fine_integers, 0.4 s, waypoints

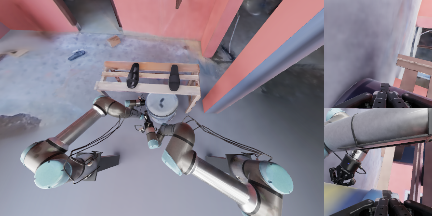R 422 159 307, 94 28 -19, 14 20 97, 1. L 639 124 63, 25 -87 -42, 35 -32 88, 0. Camera 104 4 1178, 38 1 -92, 1 -100 -1
42242,15891,30720,10406,16380,12063,58,63883,12441,6297,19279,5313,196,0

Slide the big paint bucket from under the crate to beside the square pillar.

42203,16143,29740,10695,16090,11788,0,64045,12148,5609,19386,5190,127,8
